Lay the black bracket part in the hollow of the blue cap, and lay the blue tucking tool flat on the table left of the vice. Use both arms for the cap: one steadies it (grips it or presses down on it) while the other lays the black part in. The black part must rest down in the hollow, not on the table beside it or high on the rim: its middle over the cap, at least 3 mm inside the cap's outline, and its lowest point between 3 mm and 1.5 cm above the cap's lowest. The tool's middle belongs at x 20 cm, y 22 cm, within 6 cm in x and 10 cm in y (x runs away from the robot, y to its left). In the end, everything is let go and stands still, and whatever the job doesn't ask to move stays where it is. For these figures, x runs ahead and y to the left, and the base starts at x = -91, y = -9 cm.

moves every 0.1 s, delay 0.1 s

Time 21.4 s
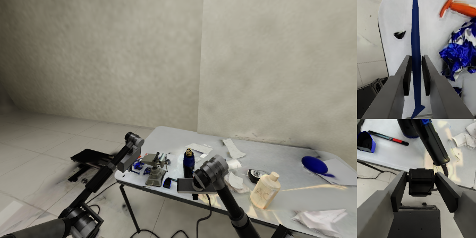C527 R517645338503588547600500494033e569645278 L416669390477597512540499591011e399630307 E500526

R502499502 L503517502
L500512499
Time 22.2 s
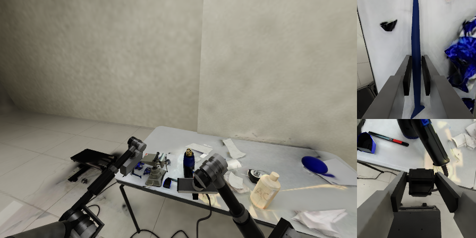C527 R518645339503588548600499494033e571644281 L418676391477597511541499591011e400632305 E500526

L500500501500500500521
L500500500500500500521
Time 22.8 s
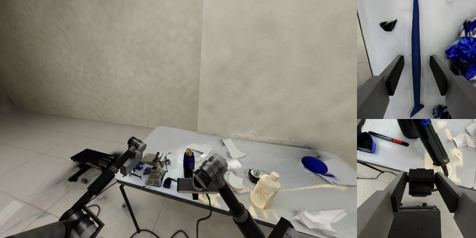C527 R518645339503588548600499494033e572643282 L418676391477597511541499591032e400632305 E500526

L499490498
L498480496
L501470483499504498500
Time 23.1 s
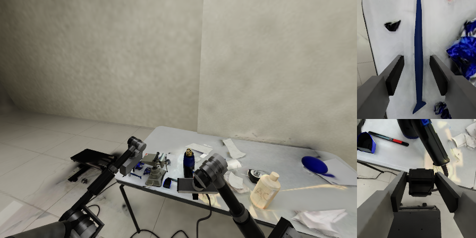C527 R518645339503588548600499494033e572643282 L417674389476597511540500591032e400632305 E500526

L503464470498509497500
L507471459497513495500
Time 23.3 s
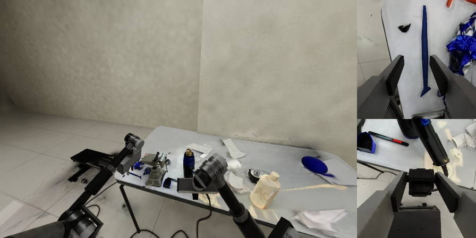C527 R518645339503588548600499494033e572643282 L418666385479597511545500590032e399633305 E500526

L512478451497517493500
L518486456502518498526
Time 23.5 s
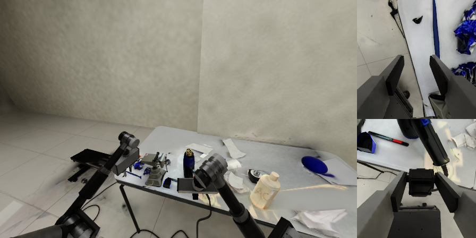C527 R518645339503588548600499494033e572643282 L419660375484598510555500584032e397635302 E500526

L522492463507518503526
L526497468513521509505e496522473
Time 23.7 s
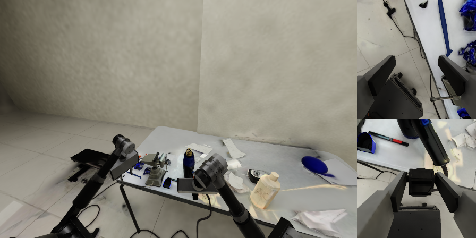C527 R518645339503588548600499494033e572643282 L422657368486598513563498578053e396639299 E500526

L528500473518522513500e490521471
L532503475519521513500
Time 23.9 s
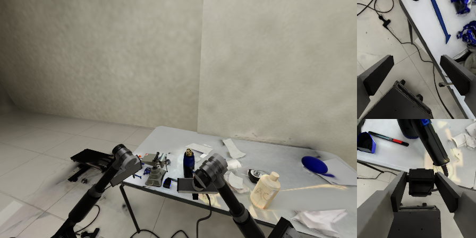C527 R518645339503588548600499494033e572643282 L428656360482594530577495564058e394644292 E500526

L533505476520521513500
L535507478519522514500
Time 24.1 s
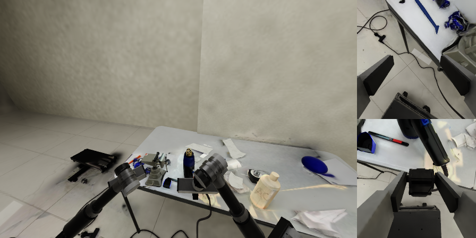C527 R518645339503588548600499494033e572643281 L435656355479585548587493550058e390647287 E500526

L535507482518522514500e489509470
L538508487520521510500e503528442
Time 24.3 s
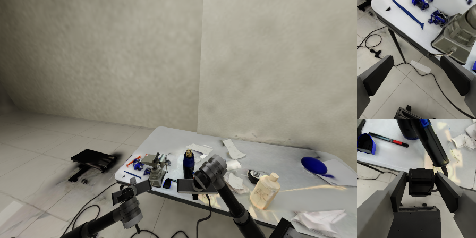C527 R518646339503588548600499494033e572644281 L443659351480574564594496534058e386651280 E500526

L542513490522521505500
R499503500 L542518494522520503500
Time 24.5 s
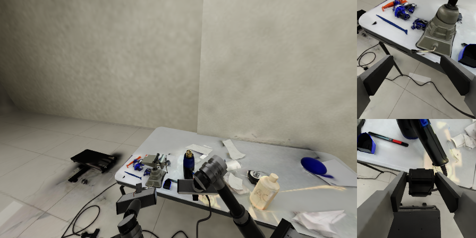C527 R518647339503588548600499494033e573644281 L449660350486564576598497521058e386655272 E500526

R499503500 L543520500522520502500e481512452
L539519504521520502500e478505470
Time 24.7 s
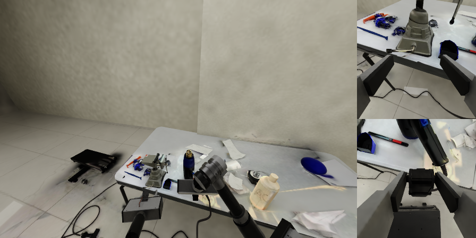C527 R518647339503588548600499494033e573644281 L463663350502544590600496500058e381659257 E500526

L536520507521519502500
L524517513513511502500
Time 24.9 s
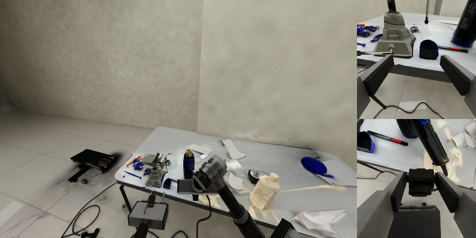C527 R518647339504588547600499494033e573644281 L472666350516529594599497484058e377659252 E500526

L514514517504504502500e513506491
L510508518e521509483
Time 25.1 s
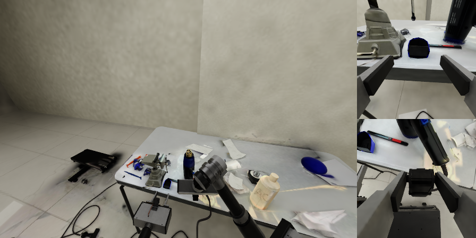C527 R518647339504588547600499494033e573644281 L476669353522522595597500477058e376659252 E500526

L504510517
L502505511
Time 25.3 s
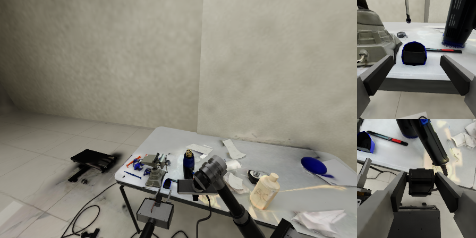C527 R518647339504588547600499494033e573644281 L478670356523521595597500476058e379660250 E500526

L501502503e505503494
L500500500e504503492
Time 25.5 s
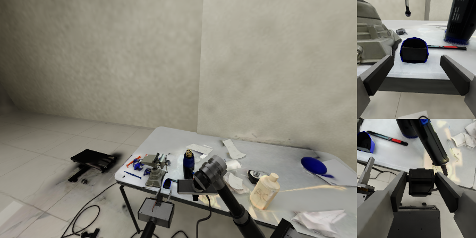C527 R518647339504588547600499494033e573644281 L479672359523521595597500477058e381661250 E500526

hold
hold
